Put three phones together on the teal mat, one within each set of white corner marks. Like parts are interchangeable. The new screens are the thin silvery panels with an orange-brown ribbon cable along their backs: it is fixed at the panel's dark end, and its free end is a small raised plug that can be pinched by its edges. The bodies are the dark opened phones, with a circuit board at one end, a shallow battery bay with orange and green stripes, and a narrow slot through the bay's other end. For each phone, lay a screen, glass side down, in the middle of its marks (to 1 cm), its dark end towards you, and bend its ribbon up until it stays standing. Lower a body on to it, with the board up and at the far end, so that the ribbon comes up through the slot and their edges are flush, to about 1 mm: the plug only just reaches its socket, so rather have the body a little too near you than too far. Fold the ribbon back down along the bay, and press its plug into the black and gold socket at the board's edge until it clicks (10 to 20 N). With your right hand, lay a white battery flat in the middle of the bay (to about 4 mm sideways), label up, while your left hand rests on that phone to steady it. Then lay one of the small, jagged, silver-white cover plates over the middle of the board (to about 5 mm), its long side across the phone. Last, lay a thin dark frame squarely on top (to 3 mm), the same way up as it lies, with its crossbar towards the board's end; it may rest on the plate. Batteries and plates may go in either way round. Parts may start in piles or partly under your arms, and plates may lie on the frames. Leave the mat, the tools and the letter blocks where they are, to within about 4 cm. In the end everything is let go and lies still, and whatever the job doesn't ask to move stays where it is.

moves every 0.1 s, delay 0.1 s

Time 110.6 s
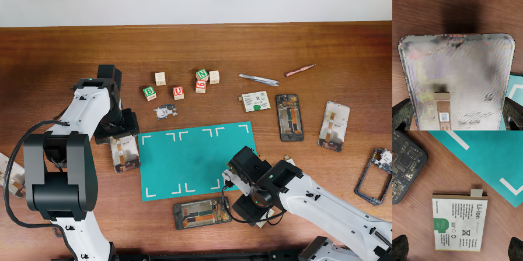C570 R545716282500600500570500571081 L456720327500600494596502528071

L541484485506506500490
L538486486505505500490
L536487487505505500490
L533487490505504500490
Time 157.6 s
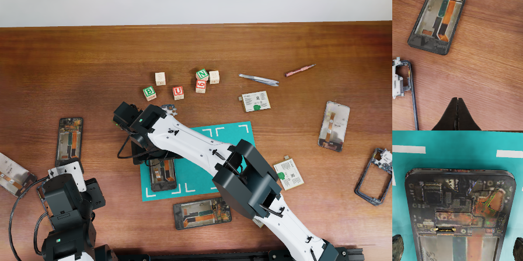C570 R482725316501600502599499514089 L434708294476576561593501536000

hold
R501501499
R500488500501500501500
R498474502502500503500
R498457500502500502494
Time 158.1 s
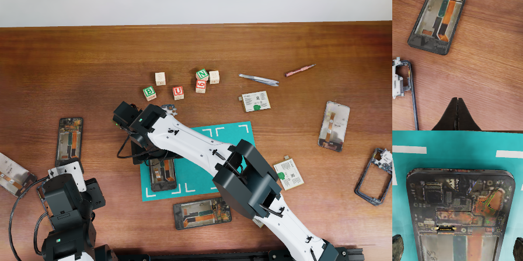C570 R482725316501600502599498514089 L434708294476576561593501536000

R495440500502500503494
R491440495501500503482
R488450488499501503485
R492459480499501503474
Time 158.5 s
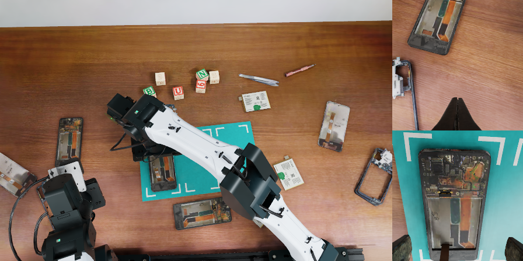C570 R483711314505600499599496514073 L434708294476576561593501536000

R495466475500501503480
R500477471500501502472
R503477469501501503481
R505479469502502504472
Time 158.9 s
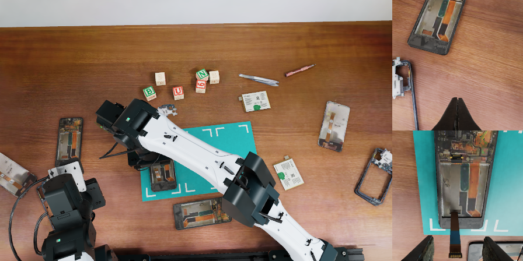C570 R481705305506600496599495515036 L434708294476576561593501536000

R504482471502502504481
R504492477502502503478
R503500484502502503486
R504501491501502503500
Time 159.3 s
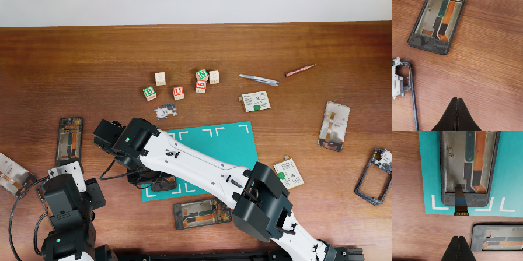C570 R481704296504600497599496515001 L434708294476576561593501536000

R505499498
R503496502502501503500
R502495504502501503500
R503495505502501503500
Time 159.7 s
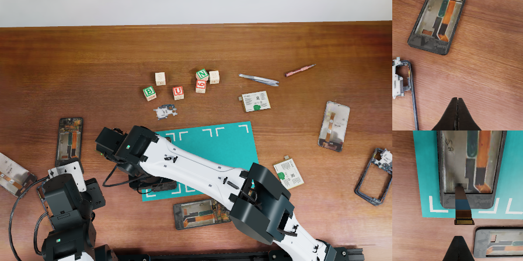C570 R482709294505600497599496514000 L434708294476576561593501536000

R504496506502501502500
R505497507
R505499507
R505499506
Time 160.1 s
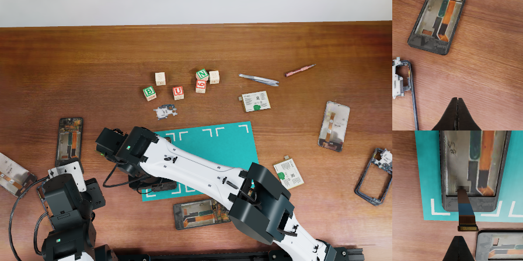C570 R481709295504600497599497514000 L434708294476576561593501536000

R506498505
R506497506
R506497506
R506497505
R506496505
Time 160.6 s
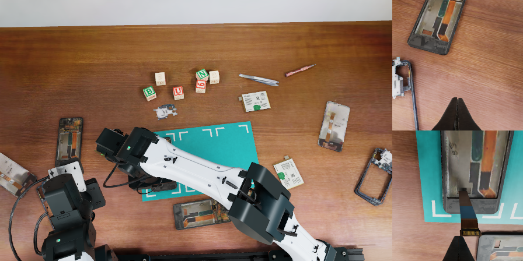C570 R481710295503600498599497514000 L434708294476576561593501536000

R505495506
R503493505
R501492504
R500493502
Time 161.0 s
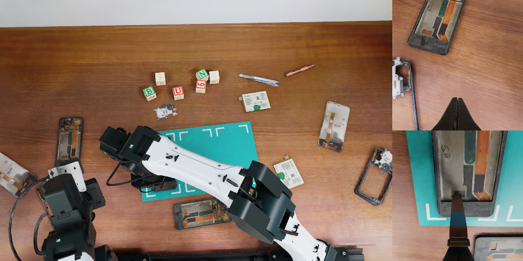C570 R482711296504600497599496513000 L434708294476576561593501536000

R500495501
R500498501
hold
hold
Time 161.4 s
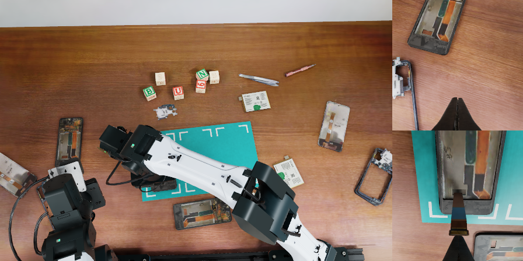C570 R482709296502600498599498514000 L434708294476576561593501536000

hold
R500508505
R499515509
R499521511
R501527511
R500531511498500497500
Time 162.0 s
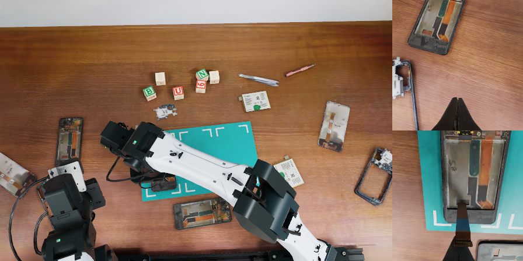C570 R481709299499600500599501513000 L434708294476576561593501536000

R499535512498499497500
R501536509497499496500
R503533505497499495500
R504530501497499495500
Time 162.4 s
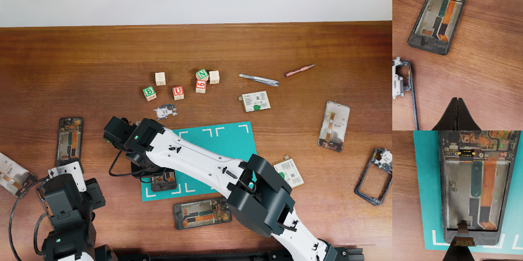C570 R480715304498600501599502513000 L434708294476576561593501536000

R503527500497500496500
R504527499497500496500
R505529498497500495500
R505531498496500495500
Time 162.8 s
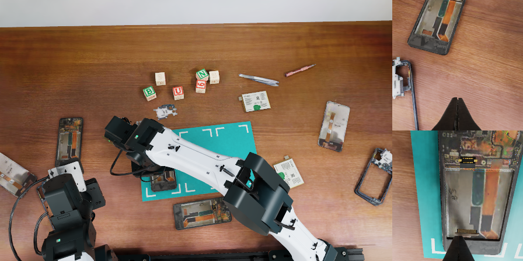C570 R480717305498600502599502514000 L434708294476576561593501536000

R505532497496500495500
R506529497496500495500
R506526496496500495500
R505523496497500496500
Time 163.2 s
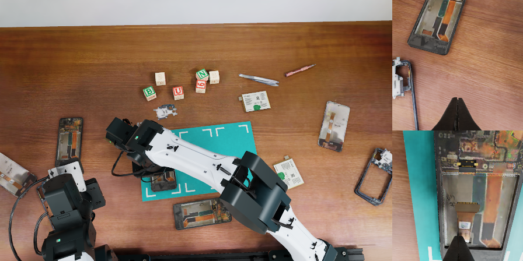C570 R480720305498600501599502514000 L434708294476576561593501536000

R505522497497500496500
R505521496497500496500
R504519497497500496500
R504517497497500496500
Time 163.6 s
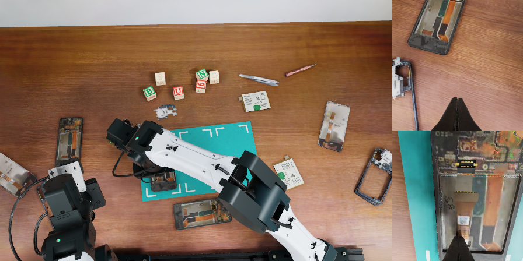C570 R480721305499600501599501514000 L434708294476576561593501536000

R503511498498500497500
R501504499
hold
hold
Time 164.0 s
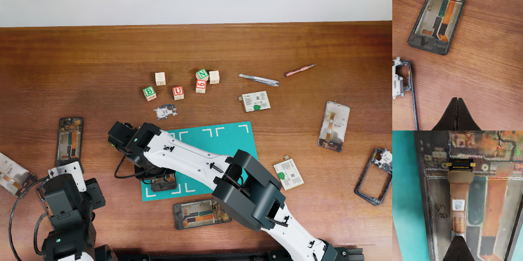C570 R481726304502600499599498514000 L434708294476576561593501536000

hold
hold
R498498501
R498498501
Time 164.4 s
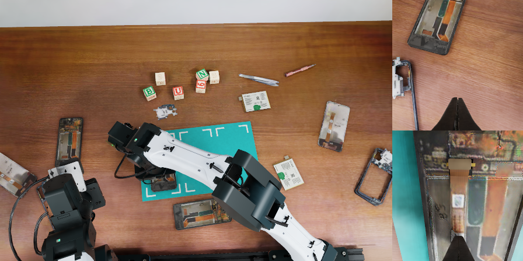C570 R481726304502600499599498514000 L434708294476576561593501536000

R498498501
R498498501
R498498501
R498498501
hold
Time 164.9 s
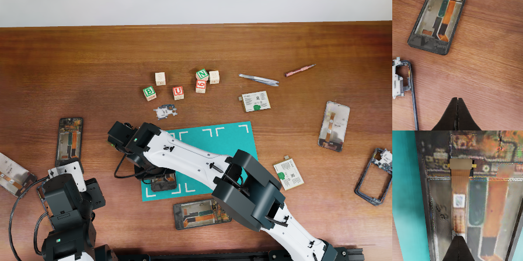C570 R481725304502600499599498514000 L434708294476576561593501536000

hold
hold
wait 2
R494484503502500504500
R487468507504500507500
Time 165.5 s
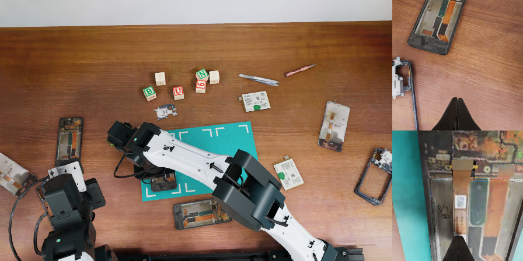C570 R481725304502600499599498514000 L434708294476576561593501536000

R491468507503500505500
R496472506501500503500
R500484516499500500500
R499494527499500499500
